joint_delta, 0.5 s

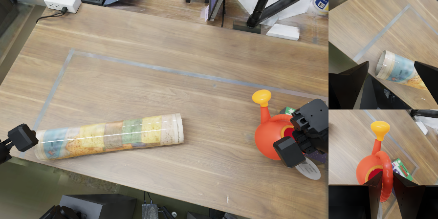R joints -13 93 98 -68 -10 -55, 374 -307 245, 47 7 -88, 63 -72 29, 13. L joints 57 63 54 -55 23 9, 193 424 162, 54 12 -83, 59 -76 28, 86. Camera 153 -17 765, 35 9 -93, 23 -97 -1

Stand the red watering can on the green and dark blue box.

R416673682505580650487
